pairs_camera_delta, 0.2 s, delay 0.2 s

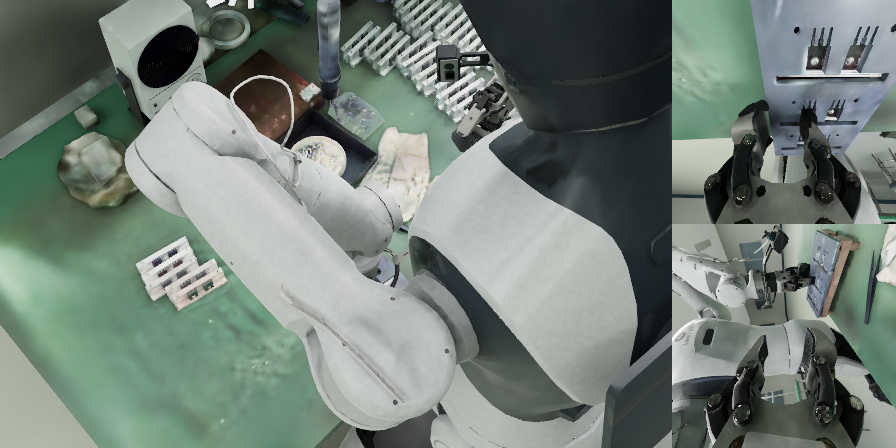R 200 -133 1315, -65 73 -23, 14 41 90, 43. L 20 122 1313, -4 50 86, 78 -52 34, 35. Camera 1266, 0 -49 -87

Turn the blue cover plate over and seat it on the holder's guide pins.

R: position x=+0 y=+0 z=+0 rotation rx=+0.0 ry=+0.0 rz=-0.1 | L: position x=-1 y=+0 z=+1 rotation rx=+0.0 ry=+0.0 rz=+0.1 grip=+15
